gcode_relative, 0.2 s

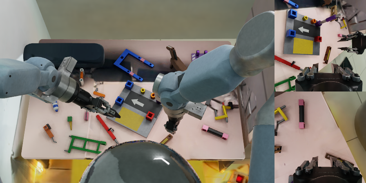R 394 -166 73, -3 -8 -100, -84 54 -2, 32. L 430 33 163, -19 -65 -74, -41 -63 66, 34. Camera 5 8 1215, 43 -5 -90, -11 -99 0

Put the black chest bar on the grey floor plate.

T1 G91 G1 X0.1 Y-31.3 Z-2.2 A-1.0 B1.1 C0.7 S31.7
T2 G91 G1 X0.1 Y-0.1 Z0.3 A0.0 B0.0 C0.0 S34.2
